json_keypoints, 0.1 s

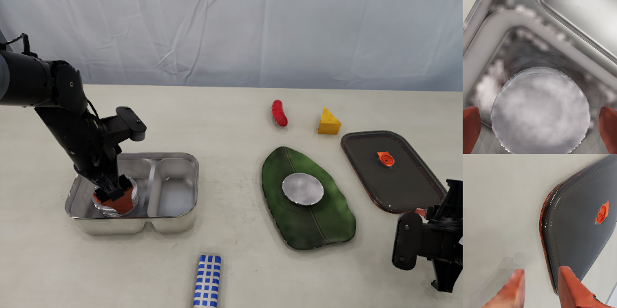R 289 -340 37, 74 -10 -66, 66 -9 75, 26. L 341 195 50, 5 -11 -99, -80 -60 2, 94. Camera -7 -6 485, 71 -1 -70, 1 -100 2
{"right": {"points": [199.6, -327.5, 116.1, 273.4, -337.7, 19.2, 303.8, -341.7, 53.9]}, "left": {"points": [334.6, 208.4, 169.1, 295.4, 160.9, 51.3, 386.6, 229.7, 48.6]}}

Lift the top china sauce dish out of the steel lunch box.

{"right": {"points": [192.2, -324.8, 143.5, 275.8, -334.5, 55.0, 302.0, -339.0, 92.0]}, "left": {"points": [334.6, 208.4, 169.1, 295.8, 161.3, 51.3, 386.1, 229.4, 48.6]}}
